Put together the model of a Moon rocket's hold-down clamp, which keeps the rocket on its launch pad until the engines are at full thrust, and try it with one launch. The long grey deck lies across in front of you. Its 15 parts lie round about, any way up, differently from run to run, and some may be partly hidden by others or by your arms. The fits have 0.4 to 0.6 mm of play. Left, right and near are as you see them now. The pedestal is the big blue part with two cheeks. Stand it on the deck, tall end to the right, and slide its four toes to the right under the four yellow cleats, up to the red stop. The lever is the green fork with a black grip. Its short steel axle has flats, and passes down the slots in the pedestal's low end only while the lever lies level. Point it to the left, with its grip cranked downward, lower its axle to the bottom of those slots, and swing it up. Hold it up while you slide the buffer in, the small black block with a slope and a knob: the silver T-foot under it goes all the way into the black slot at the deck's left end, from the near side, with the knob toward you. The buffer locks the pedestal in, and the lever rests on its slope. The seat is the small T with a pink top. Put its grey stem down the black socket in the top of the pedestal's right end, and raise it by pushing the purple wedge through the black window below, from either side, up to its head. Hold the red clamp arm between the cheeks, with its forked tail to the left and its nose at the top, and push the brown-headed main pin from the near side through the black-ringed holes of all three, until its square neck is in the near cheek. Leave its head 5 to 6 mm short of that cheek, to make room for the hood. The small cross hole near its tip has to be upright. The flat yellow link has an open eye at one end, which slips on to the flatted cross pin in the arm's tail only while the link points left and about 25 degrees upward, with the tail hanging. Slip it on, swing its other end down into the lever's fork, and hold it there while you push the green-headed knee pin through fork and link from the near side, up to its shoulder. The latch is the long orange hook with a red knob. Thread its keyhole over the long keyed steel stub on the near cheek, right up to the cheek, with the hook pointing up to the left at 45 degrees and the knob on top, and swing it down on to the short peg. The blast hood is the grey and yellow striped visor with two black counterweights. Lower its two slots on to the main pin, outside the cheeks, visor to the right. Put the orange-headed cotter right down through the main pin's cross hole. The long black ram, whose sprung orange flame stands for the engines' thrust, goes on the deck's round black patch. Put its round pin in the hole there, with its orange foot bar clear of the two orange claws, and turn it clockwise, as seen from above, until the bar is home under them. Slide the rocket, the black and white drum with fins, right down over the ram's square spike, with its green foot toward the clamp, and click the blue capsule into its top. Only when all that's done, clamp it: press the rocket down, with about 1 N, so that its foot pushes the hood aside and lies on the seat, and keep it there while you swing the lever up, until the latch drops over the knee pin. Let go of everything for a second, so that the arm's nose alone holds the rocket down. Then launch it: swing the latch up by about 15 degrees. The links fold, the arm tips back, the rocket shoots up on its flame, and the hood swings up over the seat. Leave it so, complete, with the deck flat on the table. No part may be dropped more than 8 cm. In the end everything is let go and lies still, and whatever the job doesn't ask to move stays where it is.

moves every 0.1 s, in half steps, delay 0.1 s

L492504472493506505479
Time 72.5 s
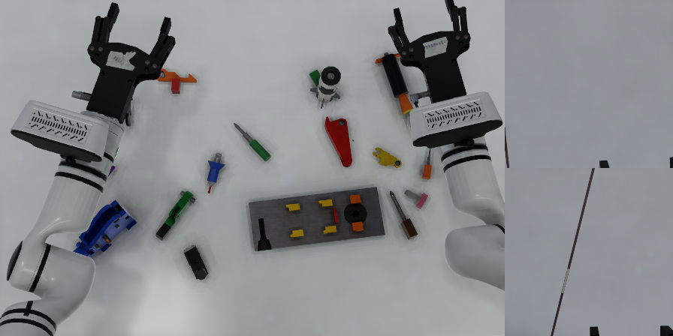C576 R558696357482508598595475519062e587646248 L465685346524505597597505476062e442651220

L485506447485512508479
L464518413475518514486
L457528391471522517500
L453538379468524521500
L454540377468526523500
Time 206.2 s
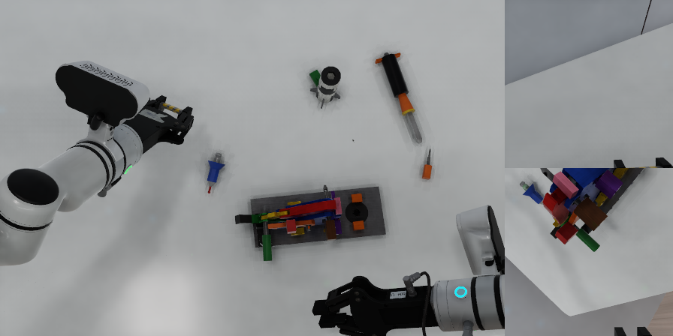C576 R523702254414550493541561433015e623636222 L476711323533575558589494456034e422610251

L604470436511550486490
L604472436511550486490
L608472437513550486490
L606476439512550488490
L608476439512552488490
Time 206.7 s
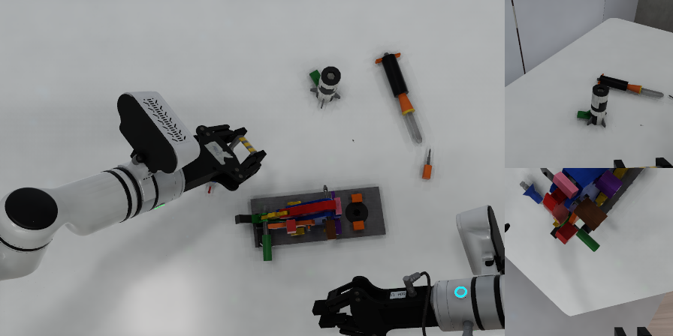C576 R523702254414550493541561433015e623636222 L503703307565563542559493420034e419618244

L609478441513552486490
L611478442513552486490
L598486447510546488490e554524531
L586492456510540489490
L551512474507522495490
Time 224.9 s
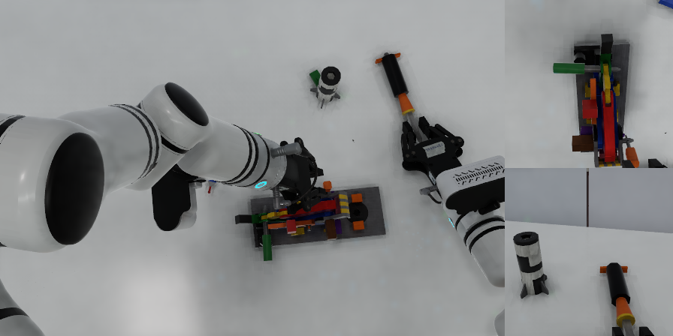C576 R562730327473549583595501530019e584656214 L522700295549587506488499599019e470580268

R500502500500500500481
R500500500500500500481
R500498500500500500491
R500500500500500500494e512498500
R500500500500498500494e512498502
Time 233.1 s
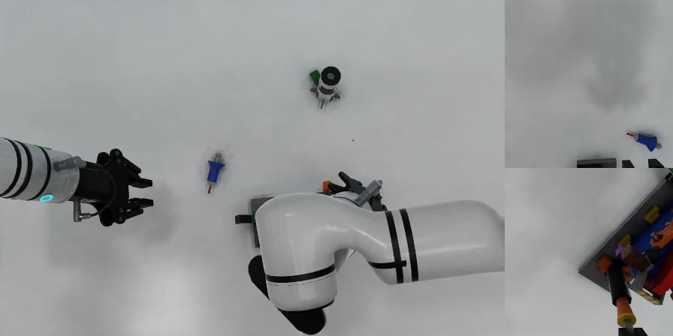C576 R540702292536587533431501572008e562619271 L468700291549587506488499599019e435580261

R500500498500534500493e470484497
R498500500500532500493
R498500500500534500493
R498500498500534500493
R498500498500534500493
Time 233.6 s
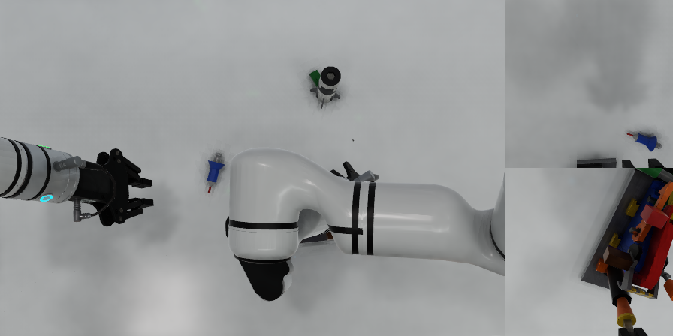C576 R541702292544587521455501589008e555617269 L468700291549587506488499599019e435580261

R498502498500534500493
R498502498500534500493
R498500500500534500493e467482490
R498500500500534502493e465480488
R500500500500526500493
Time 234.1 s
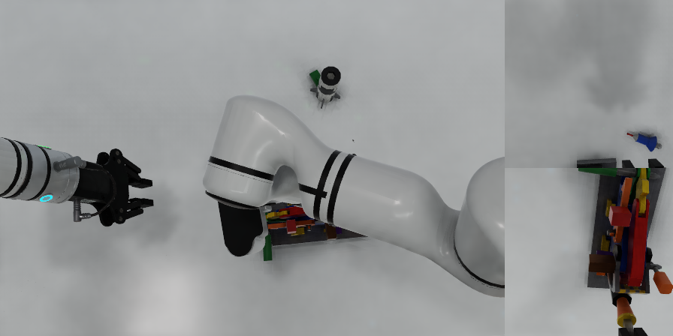C576 R541702292548587507483501599007e547615266 L468700291549587506488499599019e435580261

R498502500500520500493
R498500500500512500493
R498500500
hold
hold
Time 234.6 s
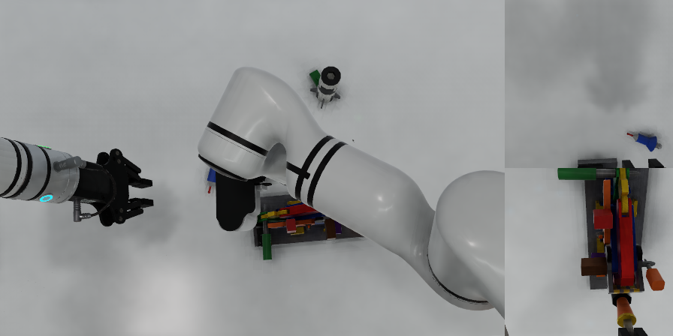C576 R541702292549587502495501600008e542613264 L468700291549587506488499599019e435580261

hold
hold
R498500498500500500514
R498500498500500500508
R498500498500500502506
hold
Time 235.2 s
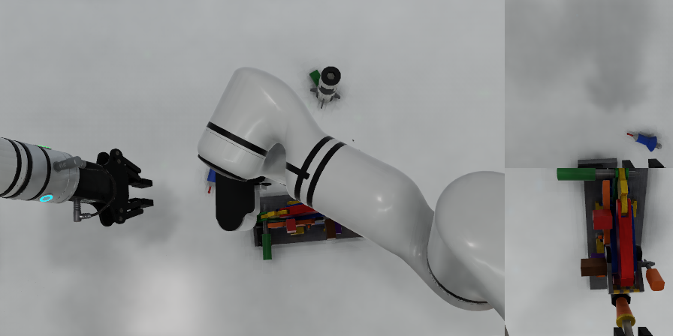C576 R540702292549587502495501600016e542613264 L468700291549587506488499599019e435580261

R492480499
R480460499
R466440507502494500530
R463428512502488500530
R474444548502452500520
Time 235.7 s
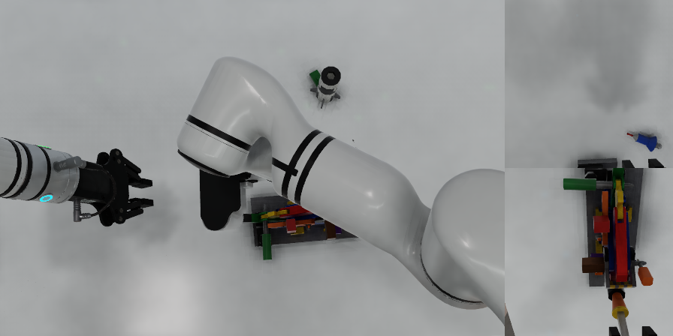C576 R536694292548587503492501600033e541609265 L468700291549587506488499599019e435580261

R486464583502420500500
R495488592502406500500
R495502588502406500500
R497516579502406500500
R498522573502406500500
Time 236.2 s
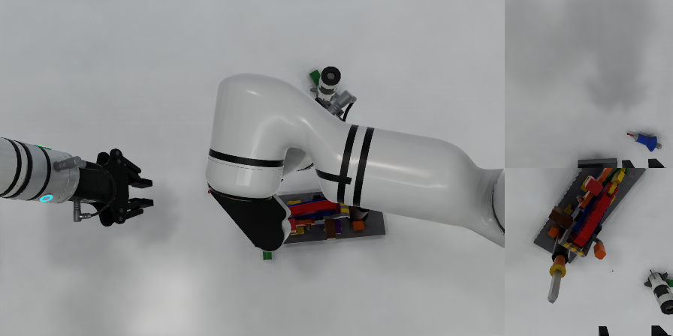C576 R532688312534587535427501569045e554604272 L468700291549587506488499599019e435580261

R498532571502406500500
R498538575502408500500
R501544565500420502500
R503548557500432502500
R505542541500454502500
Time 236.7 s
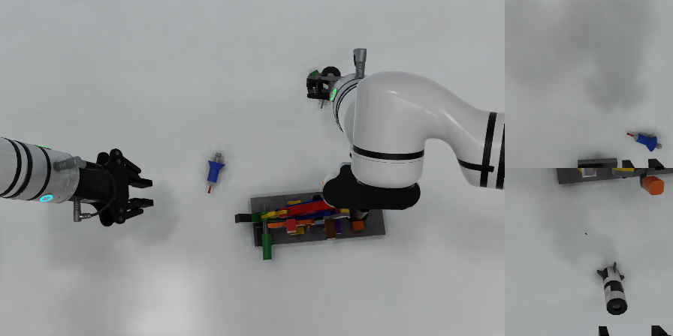C576 R529697331497587550400501493045e578605277 L468700291549587506488499599019e435580261

R507534530500472502500
R504520513500486502500
R506508501
R503504494
R503502494
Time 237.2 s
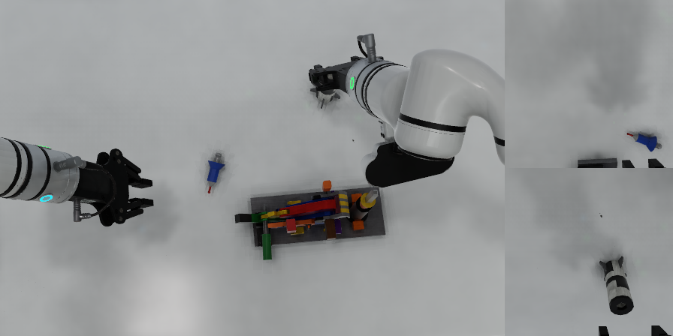C576 R529702337487586549403500474045e584607276 L468700291549587506488499599019e435580261

R503502494
R503502494
R503502496
hold
hold
hold
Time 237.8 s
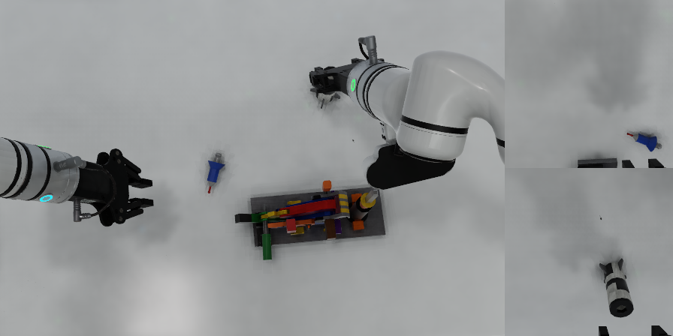C576 R530702336487586549403500474045e584608276 L468700291549587506488499599019e435580261

hold
R500526500500500500493
R500552502500500500493
R497572504498502500495
R496576510
R495560515
R497542516
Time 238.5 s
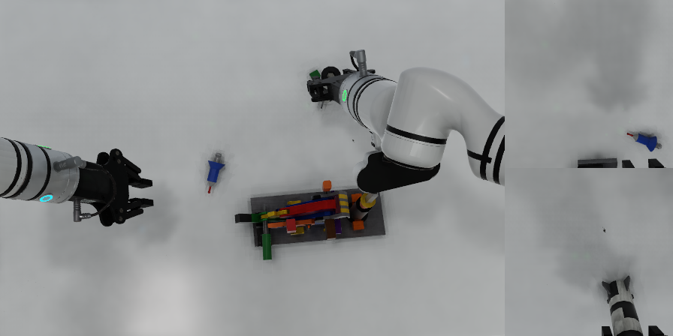C576 R529716338487587548403500474039e580616274 L468700291549587506488499599019e435580261

R496520512
R497508506
R496502501500500502462
R496498501500500502462
R496498499500500500473
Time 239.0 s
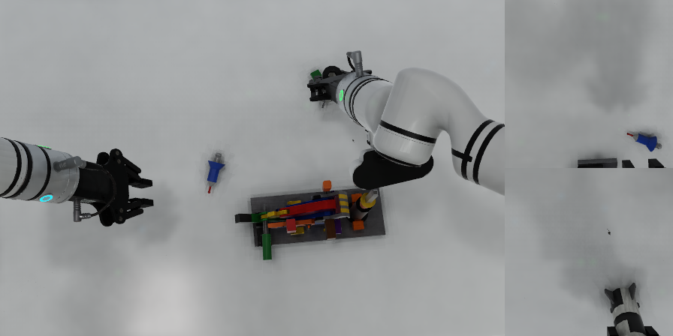C576 R529720340488587548403500475028e576619273 L468700291549587506488499599019e435580261

R498498500500500500472e503508496
R496498499500498500472e505508497
R496502497
hold
hold
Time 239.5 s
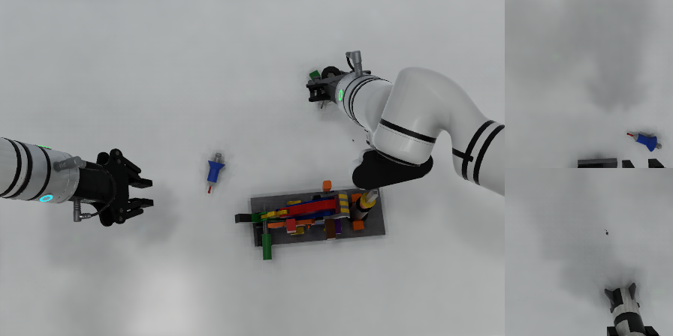C576 R529720339487587548403500475028e576620272 L468700291549587506488499599019e435580261

hold
hold
hold
hold
hold
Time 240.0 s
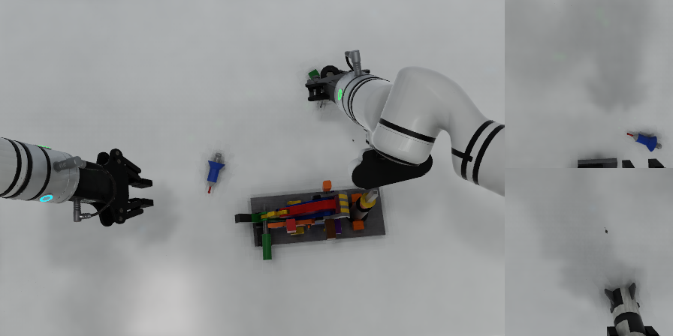C576 R529720340487587548403500474028e577619272 L468700291549587506488499599019e434580261

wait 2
R500478498 L524494490511516494500
R500456498 L548486478522532489500
R502426488502488500490 L580476461536546482500
R502410474500478500490 L597470453544558477500
R510402453500466500490 L607468445547564473500
R512402441500458502490 L609468445551566474500
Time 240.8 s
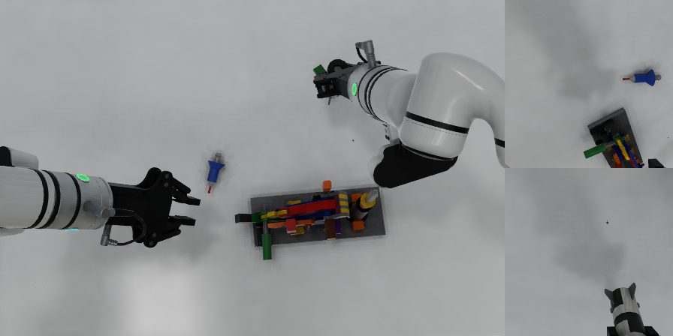C576 R530705335483587547407501464028e587610275 L486695284563577508527468591019e427582256

R516406428500452502490 L613466444551566472500
R517410424500448500490 L615466442551568472500
R518418414500444500490 L617466441551570472500
R520422414502442502490 L619466441551570474500
R524436407500438502490 L608470449547564475500
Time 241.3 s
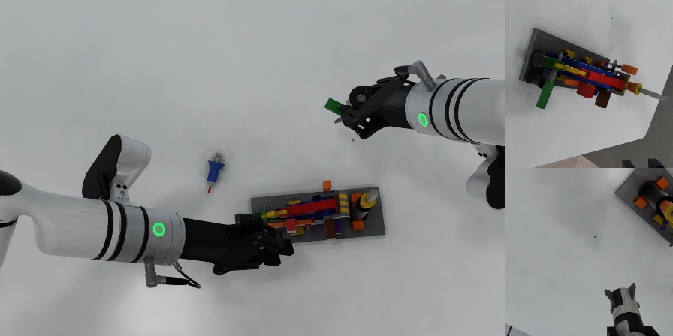C576 R533684315463587533434500425028e608591270 L514686270581558495556425534019e423593255

R524446405500434502490 L597472453542560479500
R524476415500442502490 L572480467533544485500
R522500427500452500490 L555484477522530488500
R514520450498472500490 L526494488511516494500
R504526476498488500490 L509496495502506498500
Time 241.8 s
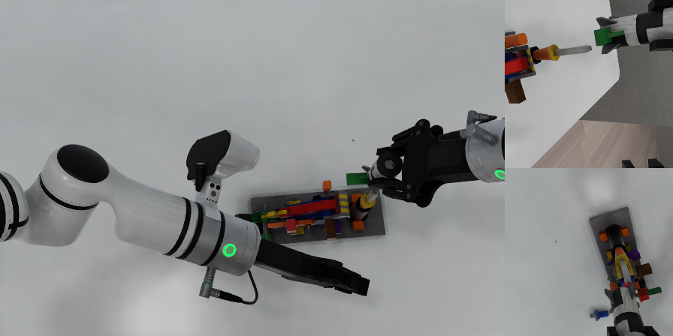C576 R539677294452587510481501402028e621585260 L532681261584550478549414488019e432599261

R499518492
R501506496
R500500500
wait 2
R500504500502502502490
R498510502
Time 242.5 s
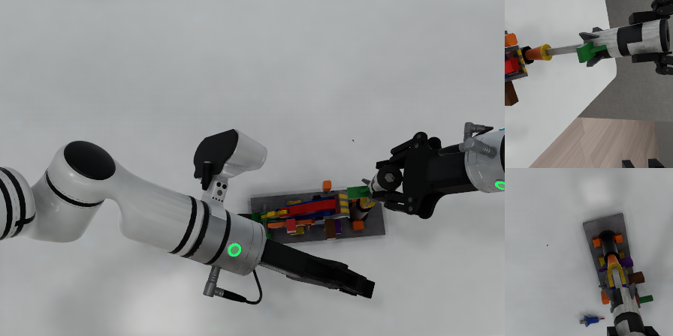C576 R539680292451587508484500401029e622587260 L533680261584550477548413487019e433599262

R500514498
R498512498
R500512500
R500512500
R500512500
